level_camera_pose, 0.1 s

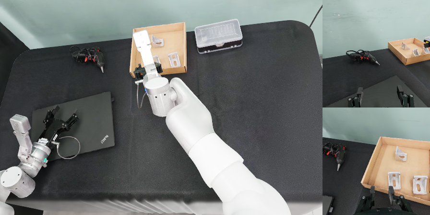R -220 764 538, -32 54 78, 95 14 29, 27. L -486 764 400, 29 21 94, 96 -1 -29, 70. Camera 873, -19 88 44, 98 21 0
R445691385468554578595514529027 L378691350529521594596499471070

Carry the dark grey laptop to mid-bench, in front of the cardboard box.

R443691380464558573593520530027 L375691347528523593596491473070
